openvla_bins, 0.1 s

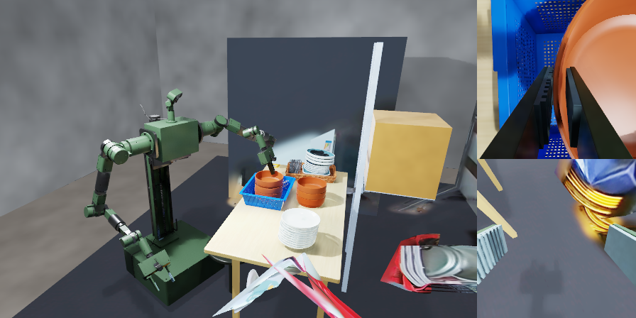R -368 625 1563, 54 81 -22, -69 28 -67, 86. L 216 81 1962, 37 92 15, -38 30 -88, 11. Base. Head 36 34. Camera 888, 0 -94 -34

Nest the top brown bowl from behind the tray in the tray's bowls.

128 128 128 128 128 128 255 128 129 129 128 128 128 0 128 128 128 128 128
